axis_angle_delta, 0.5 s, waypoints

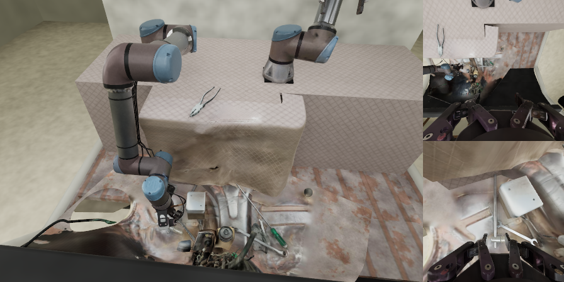R 586 -156 91, -17 6 -98, 32 95 0, 46. L 379 358 893, 46 2 -89, 1 100 3, 88. Camera 1117 82 1113, -71 -7 -70, -10 100 0

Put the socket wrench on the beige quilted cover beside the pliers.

right position: -0.6 0.1 -7.5; gripper: 4.6
